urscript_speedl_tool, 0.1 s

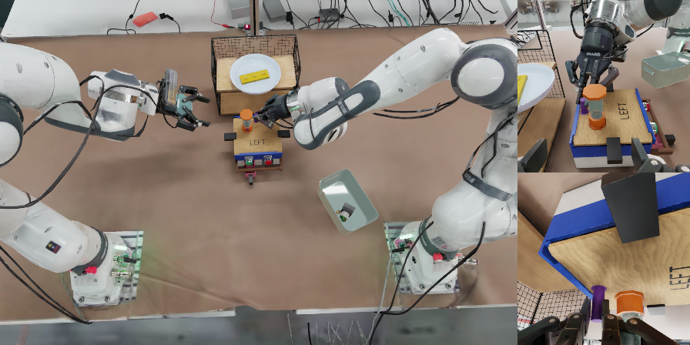R -10 925 629, -69 70 19, -27 1 -96, 14. L -169 852 591, 88 47 6, 6 2 -100, 83. Camera 1055, -1 91 40, 100 1 0

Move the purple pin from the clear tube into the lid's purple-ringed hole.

speedl(in_tool([0.000, 0.000, 0.000, 0.00, 0.00, 0.00]), a=5) # right
rq_move(174) # right
speedl(in_tool([0.000, 0.000, 0.000, 0.00, 0.00, 0.00]), a=5) # left
rq_move(1) # left
